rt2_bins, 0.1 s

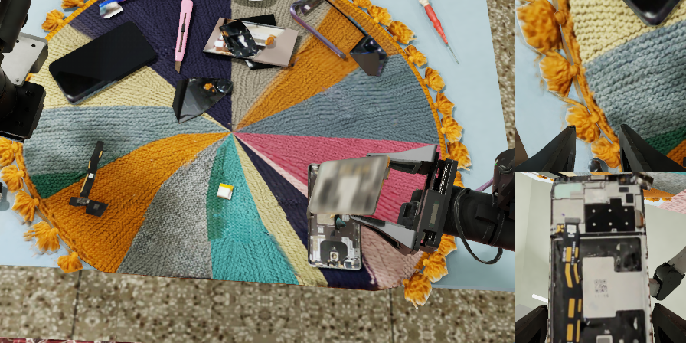R 279 -250 155, 35 92 -18, -92 30 -24, 70. L 411 179 63, 18 -5 -98, -29 -96 -1, 29. Camera -1 -1 861, 39 -15 -91, -6 -99 14

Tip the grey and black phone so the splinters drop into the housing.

0 124 133 130 117 122 135 88 128 128 128 128 128 128 174
